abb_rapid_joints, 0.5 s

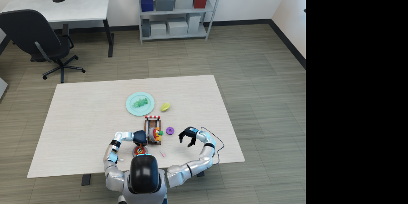R joints -55 -83 75 44 34 -67 28, 228 -258 149, -64 52 -57, 63 77 -1, 40, tips -56 57 113, -53 105 120, -62 49 36. L joints -55 26 -29 33 58 -66 -8, 268 32 88, 0 1 -100, -24 -97 -1, 10, tips 0 73 121, 0 91 127, 42 42 54. Camera -154 -32 1215, 56 -3 -83, -7 -100 -1
T_ROB_R: MoveAbsJ [-54.6,-83.3,74.9,44.5,34.3,-67.2,28.0], vmax, fine, tool0;
T_ROB_R: g_MoveTo 40.4;
T_ROB_R: Set_thumb [-55.9,57.0,112.9];
T_ROB_R: Set_index [-53.0,105.0,120.2];
T_ROB_R: Set_middle [-62.0,48.8,35.9];
T_ROB_L: MoveAbsJ [-54.9,25.5,-29.4,32.9,58.2,-66.2,-7.7], vmax, fine, tool0;
T_ROB_L: g_MoveTo 9.5;
T_ROB_L: Set_thumb [0.0,73.5,121.2];
T_ROB_L: Set_index [-0.4,90.6,127.2];
T_ROB_L: Set_middle [41.8,41.8,54.1];

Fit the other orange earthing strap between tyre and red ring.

T_ROB_R: MoveAbsJ [-54.6,-83.4,74.8,44.5,34.5,-67.1,28.0], vmax, fine, tool0;
T_ROB_R: g_MoveTo 46.1;
T_ROB_R: Set_thumb [-55.8,57.8,112.9];
T_ROB_R: Set_index [-52.8,104.4,120.2];
T_ROB_L: MoveAbsJ [-58.0,25.1,-30.3,37.9,64.1,-68.2,0.1], vmax, fine, tool0;
T_ROB_L: g_MoveTo 0.0;
T_ROB_L: Set_index [-0.4,90.9,127.3];
